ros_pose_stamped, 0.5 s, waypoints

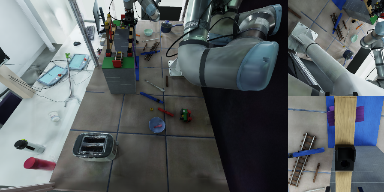R 560 -102 414, 3 -35 -94, 100 6 0, 44. L 84 391 776, -1 -78 -62, 57 -51 64, 38. Camera 384 1118 1019, 2 -57 -82, -100 -5 1
right_pose: {position: {x: 0.5601, y: -0.1020, z: 0.4143}, orientation: {x: 0.674, y: 0.717, z: -0.121, w: 0.132}}
right_gripper: {position: 0.0441}
left_pose: {position: {x: 0.0843, y: 0.3906, z: 0.7760}, orientation: {x: 0.859, y: 0.268, z: -0.137, w: 0.414}}
left_gripper: {position: 0.0381}

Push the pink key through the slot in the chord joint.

right_pose: {position: {x: 0.5605, y: -0.1002, z: 0.4177}, orientation: {x: 0.673, y: 0.718, z: -0.122, w: 0.131}}
right_gripper: {position: 0.0440}
left_pose: {position: {x: 0.1275, y: 0.3908, z: 0.8198}, orientation: {x: 0.818, y: 0.327, z: -0.220, w: 0.419}}
left_gripper: {position: 0.0384}
